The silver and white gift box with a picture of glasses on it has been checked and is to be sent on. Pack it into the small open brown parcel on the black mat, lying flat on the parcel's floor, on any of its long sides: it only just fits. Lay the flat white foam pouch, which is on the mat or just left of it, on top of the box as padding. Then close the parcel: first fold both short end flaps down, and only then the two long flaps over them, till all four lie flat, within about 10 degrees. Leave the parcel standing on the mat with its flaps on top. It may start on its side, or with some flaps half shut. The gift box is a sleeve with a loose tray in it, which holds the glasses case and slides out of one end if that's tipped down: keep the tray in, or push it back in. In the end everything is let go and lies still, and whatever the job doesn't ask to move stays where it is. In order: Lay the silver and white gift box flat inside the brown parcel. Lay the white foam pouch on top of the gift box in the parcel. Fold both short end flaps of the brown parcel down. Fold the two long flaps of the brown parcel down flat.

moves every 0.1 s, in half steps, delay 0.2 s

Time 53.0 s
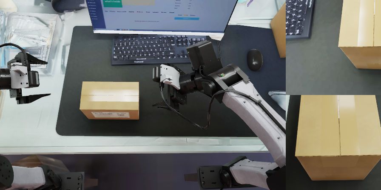C570 R511668313422562502504502600093 L430658320572563530509534406093

R528452472500492507500 L491502495495500501500
R527452474500492507500 L491502495495500501500
R525450477500494507500 L491502495495500501500
R525450477500494507500 L490502497495500501500
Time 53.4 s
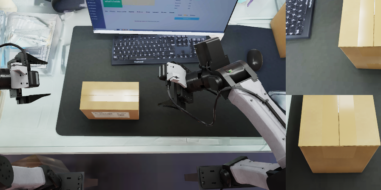C570 R515665313422562501503502600093 L430658320572563530509534406093

R521452475499494509500 L491504499
R517456475499494509500 L493506500
R512458475499494509500 L495508501494500499500
R508458477502494508500 L496508502
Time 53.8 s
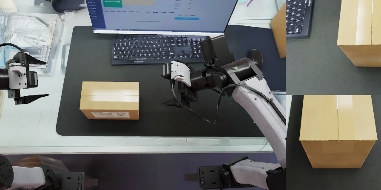C570 R517664313422563501503502600093 L430657319571564529508534406093

R507458479502494508500 L496508502
R507458479502496508500 L496508502
R507458479502496508500 L496508502
R507460479499496509500 L496508502
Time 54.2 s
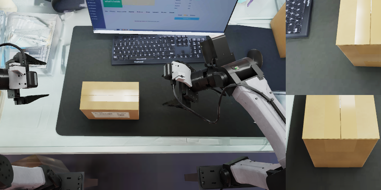C570 R518664313422563500502502600093 L429657319571564529508533406093

R507460479499496509500 L496508502
R506460481499496509500 L496508502
R506460481500496507500 L498504503
R506462481500496507500
R506462481500496507500
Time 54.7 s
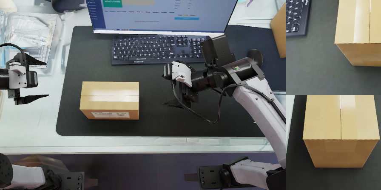C570 R518663313422562500502502600093 L429658320571564528508532405093

R506464481500496507500
R506464481500496507500
R506464481500496507500
R506464481500496507500
R506464481500496507500
R506466481500496507500
R506476485499498506500
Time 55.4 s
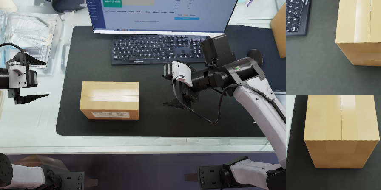C570 R518663313422562500501502600093 L429658320571564528508531405094

R503490490
R501500494
R500502496
R502502497
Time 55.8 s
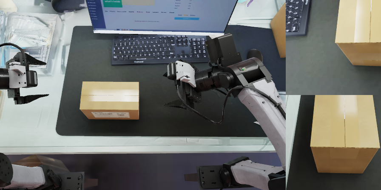C570 R518658311420560500500500600093 L429658320571564528508531405094

R502502497
R502502497
R502502497
R502502497
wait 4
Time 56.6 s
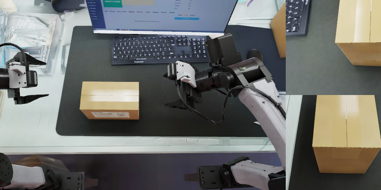C570 R518658310420559499500501600093 L429658320571564528508531405094

hold
hold
hold
hold
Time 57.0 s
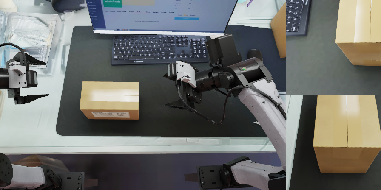C570 R519658310420559499500502600093 L429658320571564528508531405094

done
